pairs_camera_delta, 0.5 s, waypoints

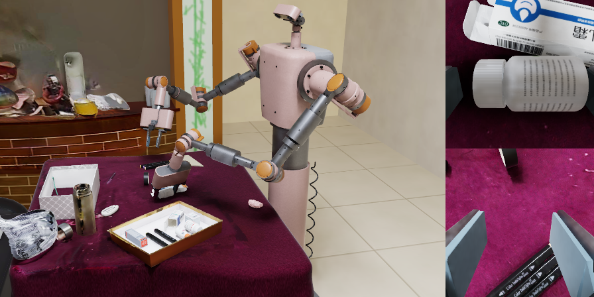R -311 -18 2150, -14 98 -13, -96 -10 24, 40. L -232 178 1946, -29 65 70, 83 -20 52, 77. Camera 857, 0 -94 -34

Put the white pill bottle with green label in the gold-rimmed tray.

R: position x=+0 y=+0 z=+0 grip=+1 | L: position x=+0 y=+0 z=+0 rotation rx=+0.1 ry=-0.4 rz=-0.1 grip=-11
